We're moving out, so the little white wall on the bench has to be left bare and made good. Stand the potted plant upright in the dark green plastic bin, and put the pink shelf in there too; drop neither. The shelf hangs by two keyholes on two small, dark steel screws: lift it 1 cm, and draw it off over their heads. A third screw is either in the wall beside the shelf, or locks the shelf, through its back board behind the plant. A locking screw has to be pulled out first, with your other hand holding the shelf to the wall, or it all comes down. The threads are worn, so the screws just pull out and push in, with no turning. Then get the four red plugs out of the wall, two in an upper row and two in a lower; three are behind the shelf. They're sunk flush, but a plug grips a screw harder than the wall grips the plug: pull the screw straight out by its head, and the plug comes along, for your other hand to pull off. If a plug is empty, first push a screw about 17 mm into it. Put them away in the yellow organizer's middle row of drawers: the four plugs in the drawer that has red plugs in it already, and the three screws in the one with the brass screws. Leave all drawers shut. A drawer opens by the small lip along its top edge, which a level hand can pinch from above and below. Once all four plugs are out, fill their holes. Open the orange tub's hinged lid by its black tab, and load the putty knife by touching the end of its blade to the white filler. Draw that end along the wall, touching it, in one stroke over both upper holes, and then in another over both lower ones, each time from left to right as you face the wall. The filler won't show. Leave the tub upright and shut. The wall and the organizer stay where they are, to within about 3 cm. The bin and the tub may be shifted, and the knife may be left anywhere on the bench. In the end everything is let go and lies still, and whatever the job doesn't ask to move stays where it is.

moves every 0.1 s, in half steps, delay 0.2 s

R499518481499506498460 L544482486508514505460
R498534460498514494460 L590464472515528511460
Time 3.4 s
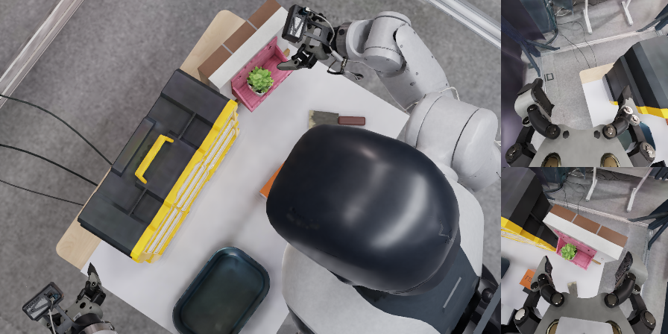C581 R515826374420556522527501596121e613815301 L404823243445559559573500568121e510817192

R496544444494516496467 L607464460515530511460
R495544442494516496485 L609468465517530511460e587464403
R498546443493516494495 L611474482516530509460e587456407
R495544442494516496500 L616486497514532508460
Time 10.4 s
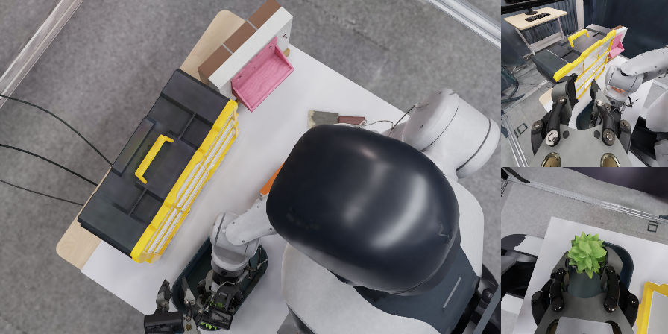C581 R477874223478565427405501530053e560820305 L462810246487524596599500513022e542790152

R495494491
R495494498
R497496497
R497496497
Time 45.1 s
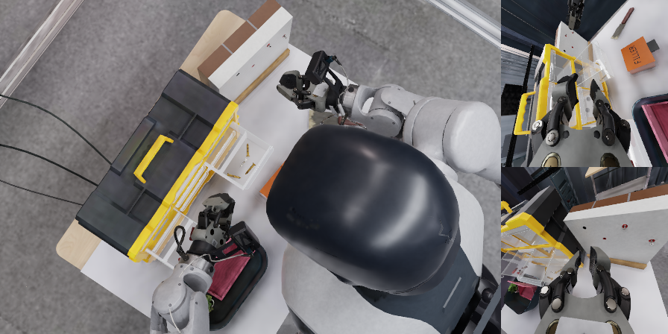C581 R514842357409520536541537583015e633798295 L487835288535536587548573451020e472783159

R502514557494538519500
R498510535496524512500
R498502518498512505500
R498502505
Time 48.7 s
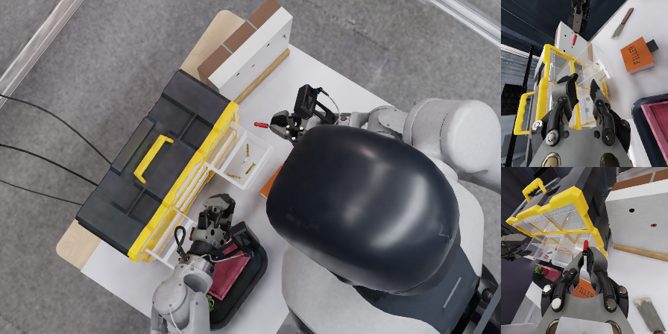C581 R508838326405530508520541589004e636794292 L487835288535536587548573451020e472783159

R454482402510448492497
R459482415509454495497
R471486440505468496497
R480488463504480499497
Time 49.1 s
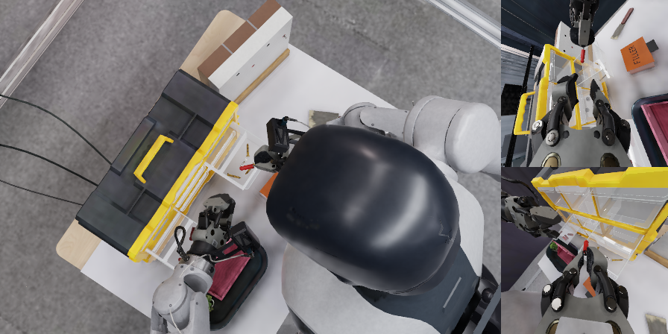C581 R499837304412540474489536593004e633801304 L487835288535536587548573451020e472783159

R490494485502490499497
R496496495
hold
hold
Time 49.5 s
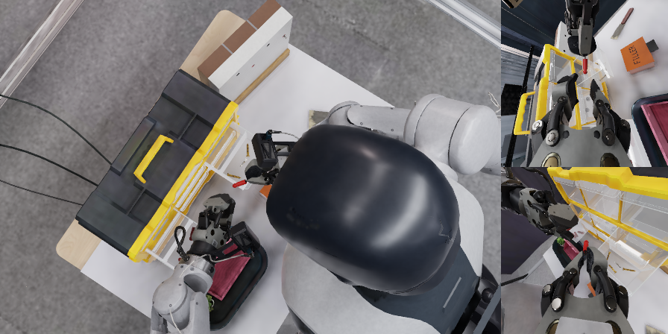C581 R496835297416542464478534591004e627805310 L487835288535536587548573451020e472783159

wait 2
L514512525
L527524550
L530522551
L519516540
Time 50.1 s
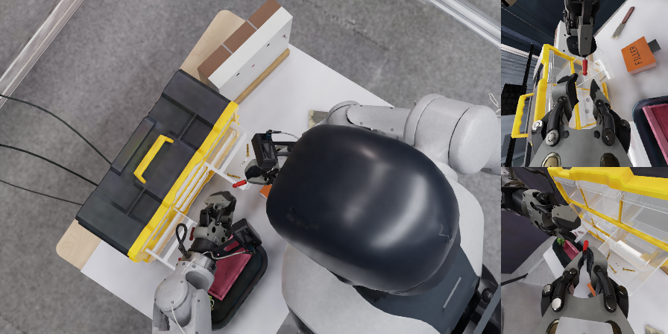C581 R496835297417542464477534591004e627806310 L489836291535536587548573451020e472785161

L508510522500502500492
L504504509500502500492
L499502503500500500488
L500502500500500500490
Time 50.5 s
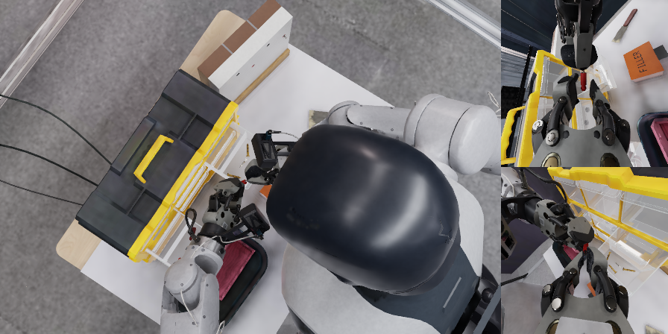C581 R496835297417542464477534591004e627806310 L492839297535536586548572450016e473791167

L500502500500500500492
L500502500500500500493
L501500502500500500495
L501500502500500500495
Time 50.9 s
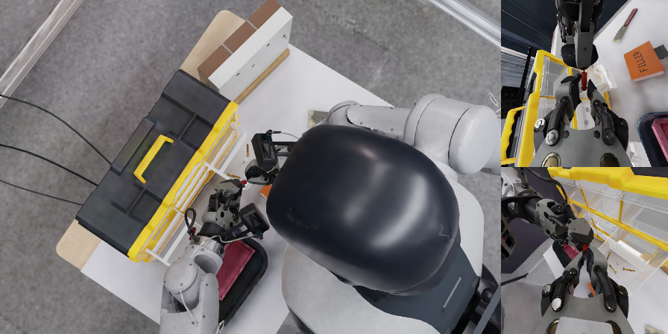C581 R496835297417542464477534591004e628805310 L492839298535536586548573450009e473791167

R510496503
R520492507
R528488511
R532488511
R527492509
R519496504
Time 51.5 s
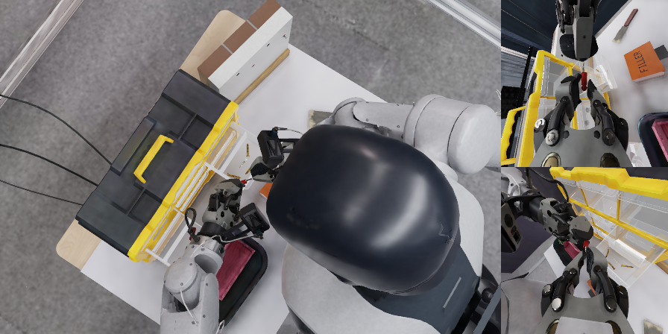C581 R500833299417541464477534591004e630803311 L492839298535536587548573451009e473791167

R509498501
hold
hold
hold
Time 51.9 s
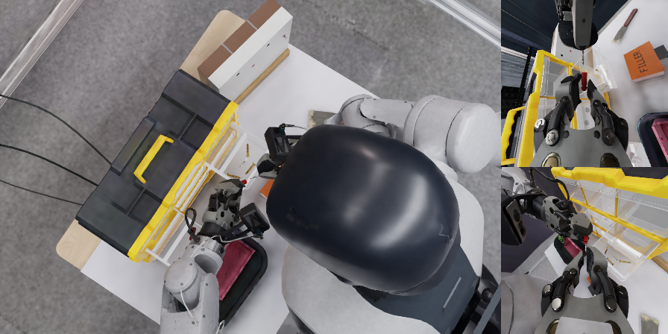C581 R502832300417542464477534591004e633800311 L492839298535536586548573450009e473791167

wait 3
R517512540496522506497 L469508463475486486491
R534522583492546512497 L438516427451472472491
R551542600490554508497 L422510412444468470491
R553542600490554508497 L424506413443468468491
R544544599491556510497 L422508414441466469491
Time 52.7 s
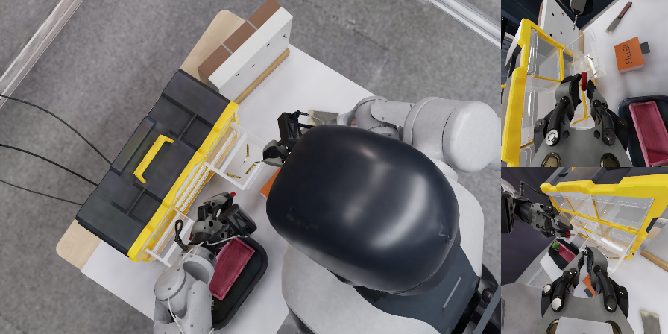C581 R506833310408534480493536593004e638794303 L484842288531551580564551443009e472786162

R536546600492556512497 L421508415442466471491
R519548600492556514497 L437524434451476482491
R507550602495558515497 L448544453456484495491
R490550602500558517497e419564439 L478560481465494505491
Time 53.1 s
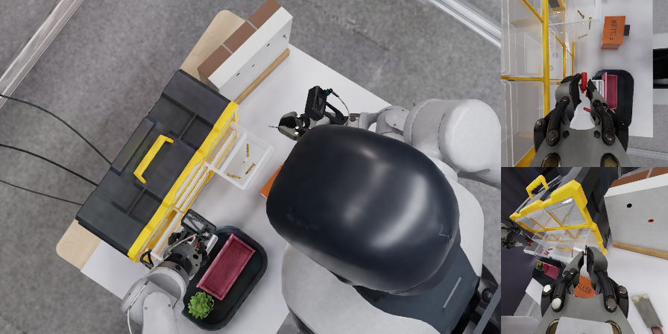C581 R514841331404525515525542587004e637792289 L470846270529575559584509447009e470779159

R482552599501558519497e401572448 L493564498475502512491
R473546592501552519497 L501548504484504508491
R467544583502546516497 L501530504491502505491
R463528561502528512497 L499514503497500503514
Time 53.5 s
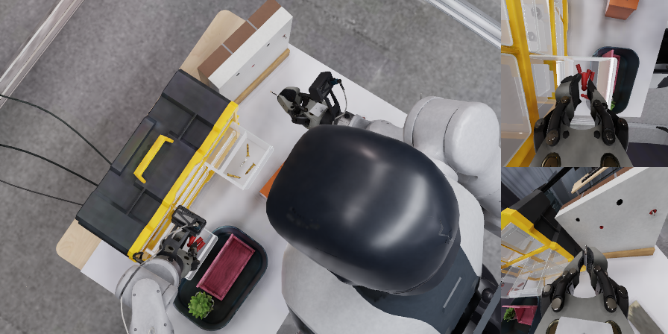C581 R514850350414515549550546574004e625801279 L465857265524588541586500449009e467782164

R460518541501510508497 L501504502500500500505
R472508528
R481504518
R490500508 Le492490501
